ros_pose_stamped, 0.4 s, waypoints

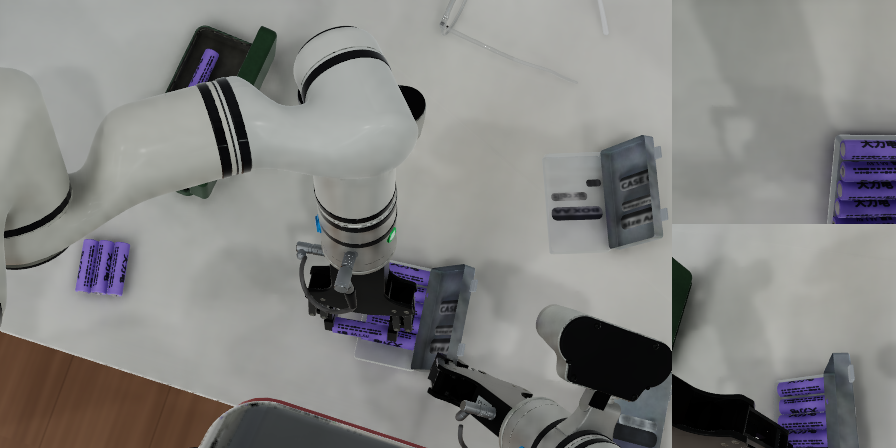R 218 -51 59, 31 46 -83, 5 -88 -47, 9. L 239 34 57, -27 -12 -95, 10 -99 9, 49. Camera 96 16 1017, 22 6 -97, 28 -96 0
right_pose: {position: {x: 0.2180, y: -0.0507, z: 0.0593}, orientation: {x: -0.957, y: 0.013, z: -0.161, w: 0.243}}
right_gripper: {position: 0.0090}
left_pose: {position: {x: 0.2392, y: 0.0343, z: 0.0566}, orientation: {x: 0.988, y: 0.043, z: -0.141, w: 0.053}}
left_gripper: {position: 0.0493}

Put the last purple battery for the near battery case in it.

right_pose: {position: {x: 0.2183, y: -0.0512, z: 0.0588}, orientation: {x: -0.957, y: 0.014, z: -0.160, w: 0.242}}
right_gripper: {position: 0.0030}
left_pose: {position: {x: 0.2373, y: 0.0192, z: 0.0546}, orientation: {x: 0.988, y: 0.040, z: -0.142, w: 0.056}}
left_gripper: {position: 0.0394}
